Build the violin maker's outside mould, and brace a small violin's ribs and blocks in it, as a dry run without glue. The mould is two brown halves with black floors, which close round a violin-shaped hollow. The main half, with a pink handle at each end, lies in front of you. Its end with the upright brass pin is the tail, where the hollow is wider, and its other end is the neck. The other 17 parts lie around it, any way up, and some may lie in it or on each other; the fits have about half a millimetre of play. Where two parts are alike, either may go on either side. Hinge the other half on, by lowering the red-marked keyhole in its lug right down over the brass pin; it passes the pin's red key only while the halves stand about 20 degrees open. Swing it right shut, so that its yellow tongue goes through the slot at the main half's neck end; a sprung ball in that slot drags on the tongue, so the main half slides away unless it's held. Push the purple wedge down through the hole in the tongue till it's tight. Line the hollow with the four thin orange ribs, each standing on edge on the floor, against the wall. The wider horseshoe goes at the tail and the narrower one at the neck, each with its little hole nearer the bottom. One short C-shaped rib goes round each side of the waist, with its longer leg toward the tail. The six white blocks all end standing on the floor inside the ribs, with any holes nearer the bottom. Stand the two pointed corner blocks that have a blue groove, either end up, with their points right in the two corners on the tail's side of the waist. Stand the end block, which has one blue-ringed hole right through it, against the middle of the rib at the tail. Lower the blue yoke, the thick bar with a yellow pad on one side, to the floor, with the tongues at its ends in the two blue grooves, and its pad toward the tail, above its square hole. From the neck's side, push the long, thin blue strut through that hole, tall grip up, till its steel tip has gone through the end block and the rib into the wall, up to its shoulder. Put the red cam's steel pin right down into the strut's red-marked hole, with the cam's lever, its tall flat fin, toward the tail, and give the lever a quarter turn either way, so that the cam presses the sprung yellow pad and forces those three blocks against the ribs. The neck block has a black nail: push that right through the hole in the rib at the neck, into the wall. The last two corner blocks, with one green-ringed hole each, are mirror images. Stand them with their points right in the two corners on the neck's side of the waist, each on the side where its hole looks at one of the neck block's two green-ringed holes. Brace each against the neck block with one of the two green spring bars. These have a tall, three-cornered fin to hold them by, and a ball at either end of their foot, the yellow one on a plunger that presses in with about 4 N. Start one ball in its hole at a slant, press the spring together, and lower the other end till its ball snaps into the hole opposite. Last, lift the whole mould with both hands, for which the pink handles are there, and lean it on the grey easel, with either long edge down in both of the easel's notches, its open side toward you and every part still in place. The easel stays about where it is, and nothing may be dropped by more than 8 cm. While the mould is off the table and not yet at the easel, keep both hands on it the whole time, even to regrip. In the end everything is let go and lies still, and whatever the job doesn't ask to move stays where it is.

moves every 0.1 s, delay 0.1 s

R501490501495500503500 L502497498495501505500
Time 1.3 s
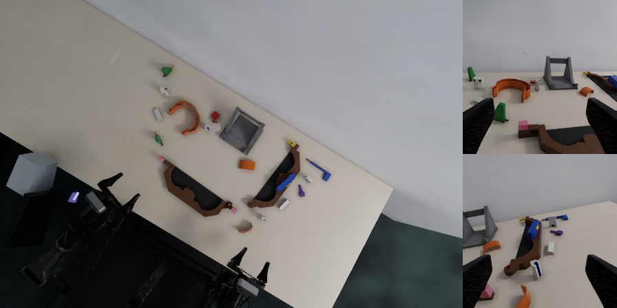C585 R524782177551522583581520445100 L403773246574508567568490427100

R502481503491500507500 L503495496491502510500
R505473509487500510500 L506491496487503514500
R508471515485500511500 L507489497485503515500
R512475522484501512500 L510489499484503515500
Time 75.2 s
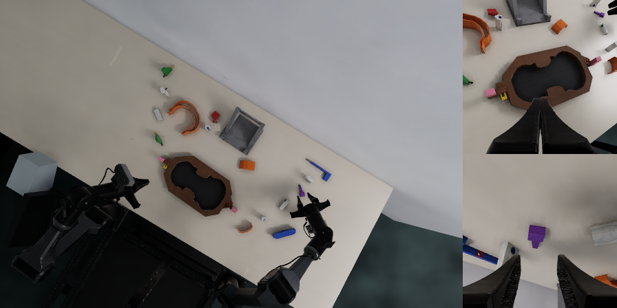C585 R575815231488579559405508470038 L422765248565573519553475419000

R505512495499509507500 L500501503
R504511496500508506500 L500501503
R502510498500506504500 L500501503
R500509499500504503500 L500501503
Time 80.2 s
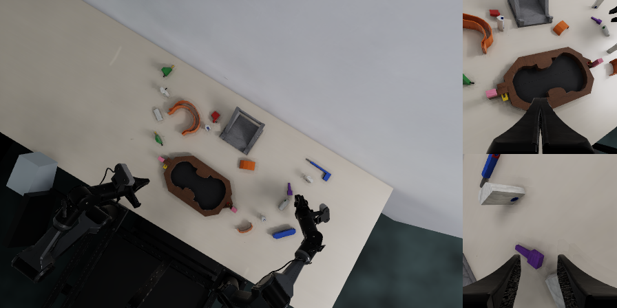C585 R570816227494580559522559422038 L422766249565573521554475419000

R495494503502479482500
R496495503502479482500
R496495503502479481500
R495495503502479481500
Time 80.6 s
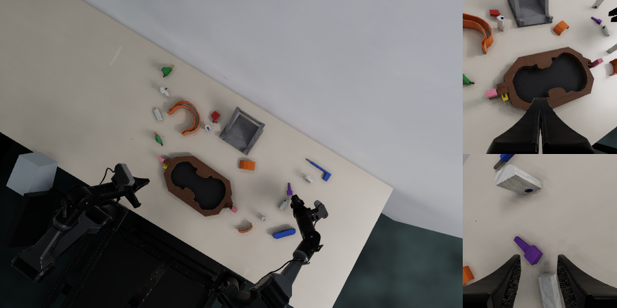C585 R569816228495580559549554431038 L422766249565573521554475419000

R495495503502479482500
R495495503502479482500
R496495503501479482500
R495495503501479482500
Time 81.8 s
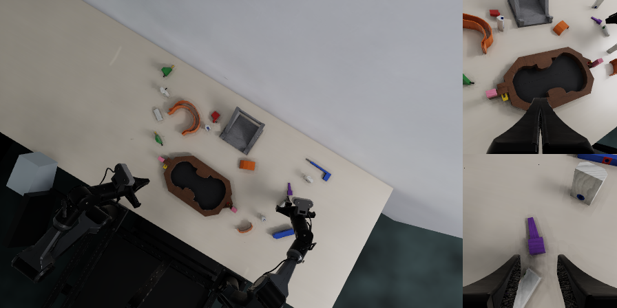C585 R565817229498581559598514484038 L422766249565573521554475419000

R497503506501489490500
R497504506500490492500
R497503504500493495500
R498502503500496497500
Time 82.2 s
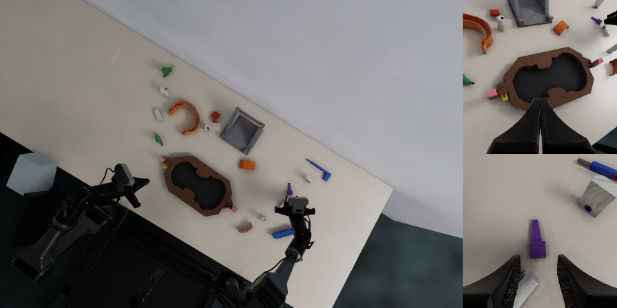C585 R564818231500580559600503496038 L422766249565573521554475419000

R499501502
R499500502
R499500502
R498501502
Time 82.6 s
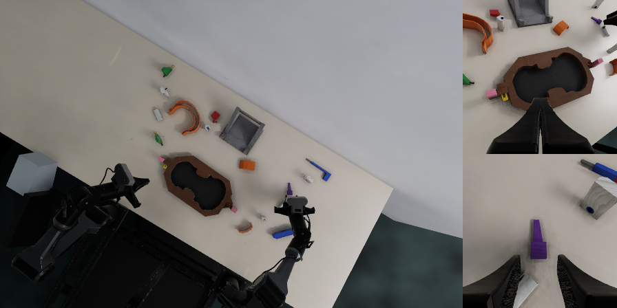C585 R564818231500580559600502498038 L422766249565573521554475419000

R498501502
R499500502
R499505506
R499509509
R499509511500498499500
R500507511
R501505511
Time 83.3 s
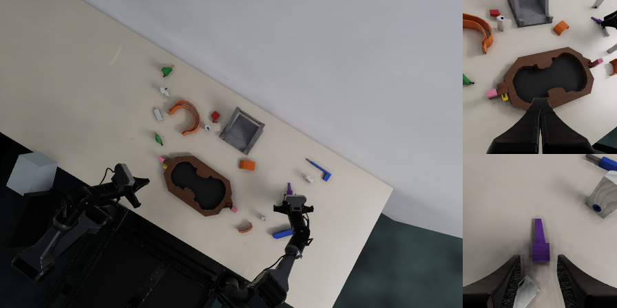C585 R564821232499581558600502498038 L422766249565573521554475419000

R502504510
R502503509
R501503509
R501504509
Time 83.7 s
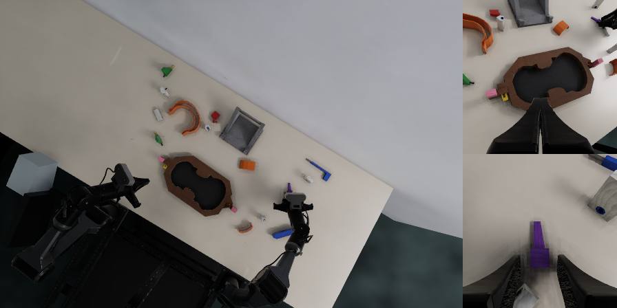C585 R564823234500581558600502498038 L422766249565573521554475419000

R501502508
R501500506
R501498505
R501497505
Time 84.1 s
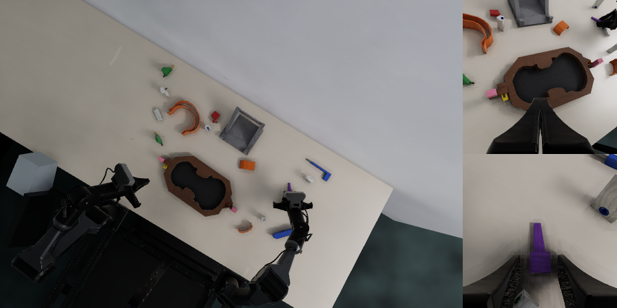C585 R564825235500581558600502498038 L422766249565573521554475419000

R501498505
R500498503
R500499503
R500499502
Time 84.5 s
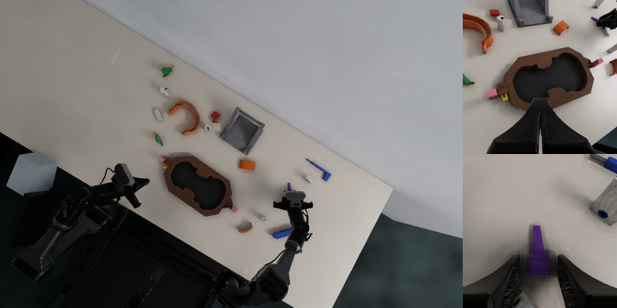C585 R564824236500581559600501499038 L422766249565573521554475419000

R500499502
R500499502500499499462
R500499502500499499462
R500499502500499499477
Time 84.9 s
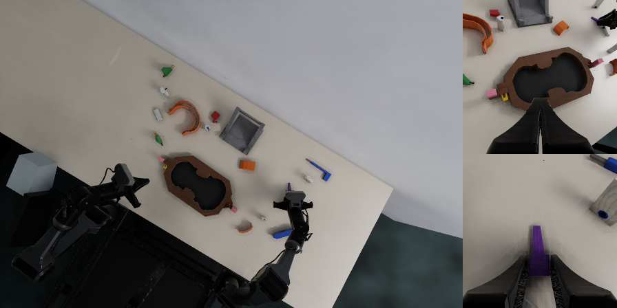C585 R564824236500581559600501499021 L422766249565573521554475419000

R501499502500499499482
R501499502500499499482
R501499502500499500482
hold
hold
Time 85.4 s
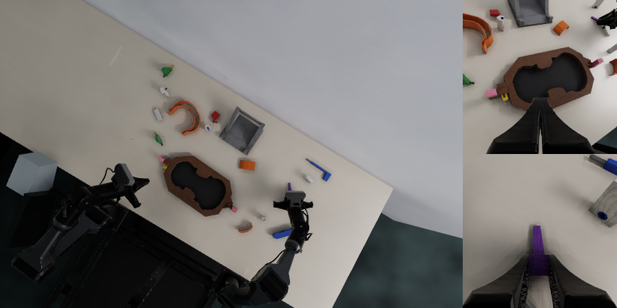C585 R564824236500581559600501499019 L422766249565573521554475419000

hold
hold
hold
R498499500
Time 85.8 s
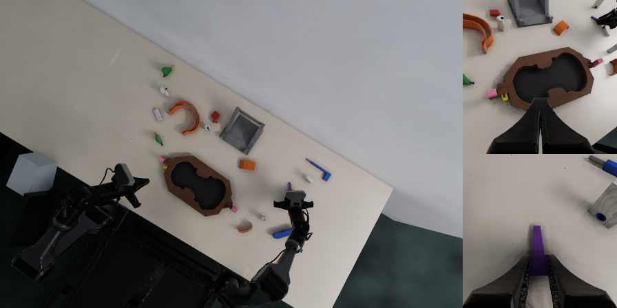C585 R565824236500581559600500499019 L422766249565573521554475419000

hold
hold
hold
R495494505501502502490 L494504505503504503500
R490490510501504505490 L488508510507508506500
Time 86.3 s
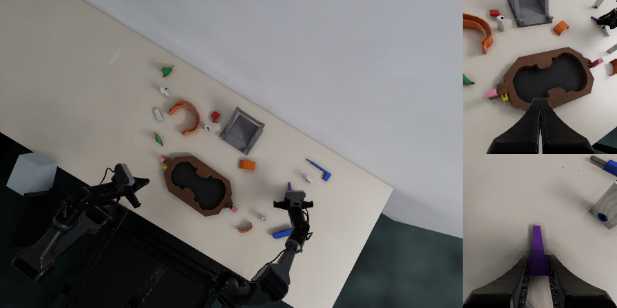C585 R564824236500581559600501500019 L422766249565573521554475419000

R481485519502508510490 L484515513510513510500
R474481526503511514490 L484520511510516512500
R480484521503509511490 L490517506506512509500
R477485521503509512490 L490518506505513508500
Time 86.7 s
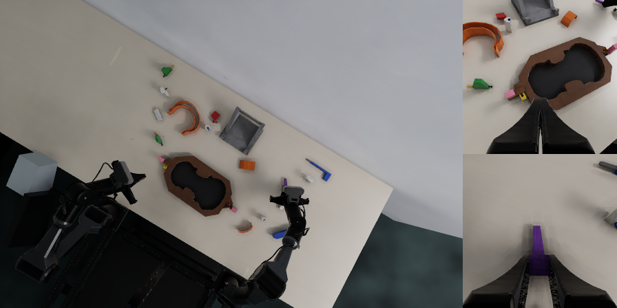C585 R558822242495580560599512491019 L418769253561576523545491411000

R474485523503510513490 L487521508506514509500
R480486519502509511490 L489518506505512508500
R475485522502511513490 L489519505505514508540
R472485523502512515490 L488520506505515508540
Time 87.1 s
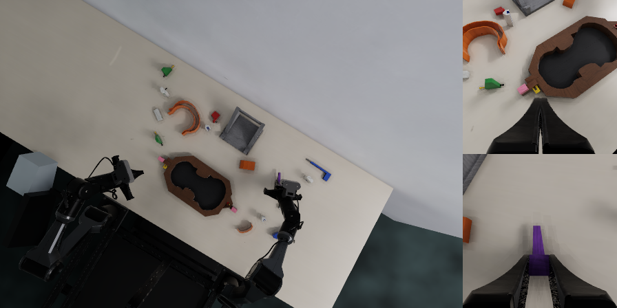C585 R551820248491579561595525481019 L414774257557579522534502406005

R478487518502509511490 L490517504504513507540
R474487519502510513490 L489519503504514507540
R471486521502511515490 L487521504504515507536
R477487517502510512490 L489517502503513506521
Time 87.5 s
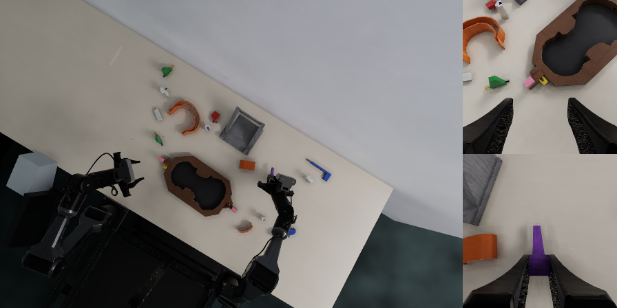C585 R542818253486578562588538472019 L410780259552583520520511403067

R473487518501510514490 L488519502503515506506
R469487519501510515490 L487522503503516506500
R476488516501509512490 L490518501503514504500
R472488516500510514490 L491519500502514504500
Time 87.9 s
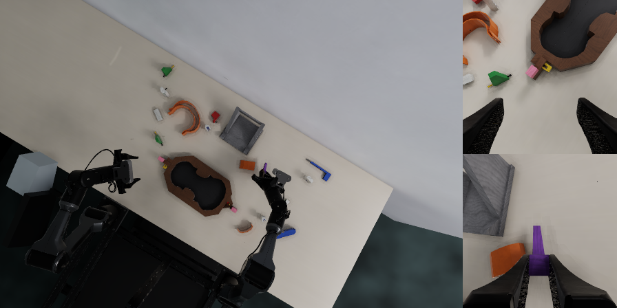C585 R533816258482576563578550462019 L406786261549586516502517402080

R468488517500510516490 L492521501503514504500
R475489514500509513490 L494517502502511503500
R471490514499509514490 L497510501501506501500
R467490515498510516490 L500504500
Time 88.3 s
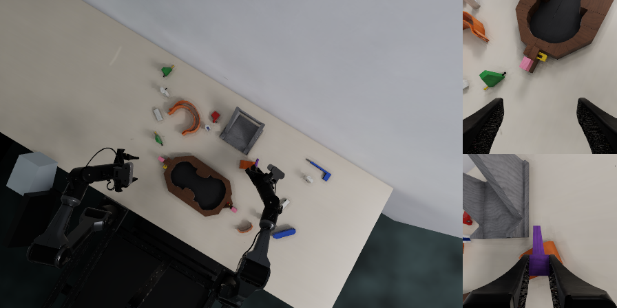C585 R524814263477574564565560454019 L403791261546588513487521403080

R474492512499509513490 L501502499
R469492512498509515490 L501502499
R466493512497509516490
R474494510498508513490
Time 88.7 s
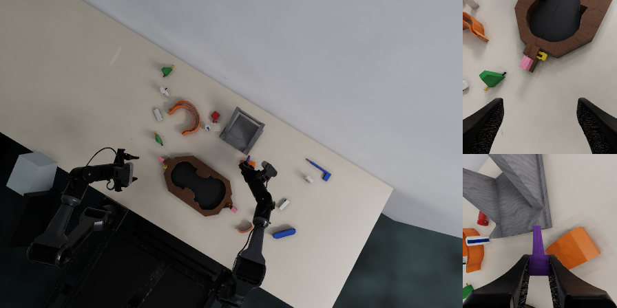C585 R514812266472572564551567447019 L403792261546588513486522403080

R469494509497508514490
R465494510496509516490
R473495508497508514490
R469494508496508515490
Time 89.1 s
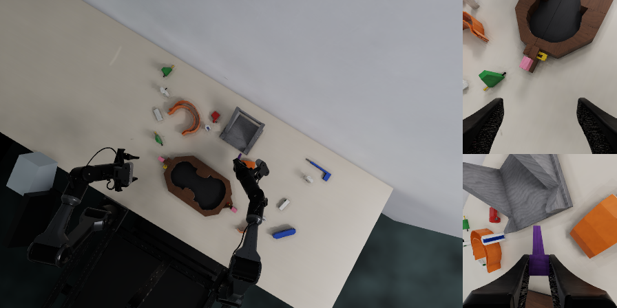C585 R503810269467570563535572440019 L403792261547587513487521403080

R465494508495509516490
R472495507496508513490
R468495506495508514490
R464494506495508516490
